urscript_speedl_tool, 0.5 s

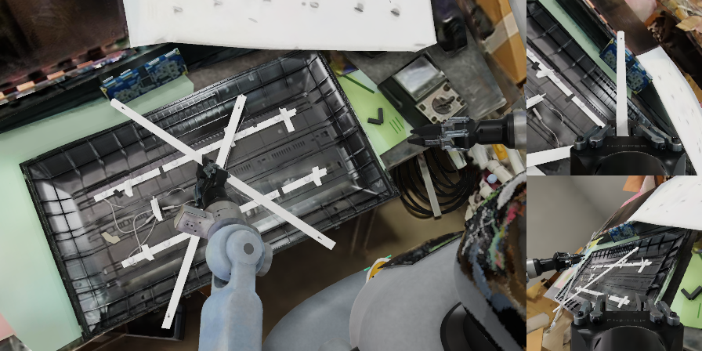R 309 1182 476, -93 36 9, 31 63 71, 45. L -125 1198 427, -26 59 77, 45 -63 63, 18. Camera 1350, 0 95 31, 100 0 0

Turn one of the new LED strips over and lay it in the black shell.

speedl(in_tool([0.001, -0.071, 0.095, 0.34, 0.01, 0.31]), a=5) # right
rq_move(147) # right
speedl(in_tool([-0.030, 0.075, -0.020, -0.49, -0.02, -0.18]), a=5) # left
rq_move(255) # left
